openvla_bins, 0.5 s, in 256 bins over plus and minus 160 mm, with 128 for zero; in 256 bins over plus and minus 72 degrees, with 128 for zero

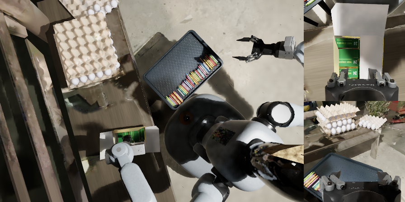R 414 -259 1012, -80 -17 58, 25 -96 7, 85. L -118 222 1085, 1 5 100, 12 99 -5, 50. Camera 1242, 0 -5 -100

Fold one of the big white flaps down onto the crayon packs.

128 128 128 128 128 128 214 128 124 140 128 128 128 125
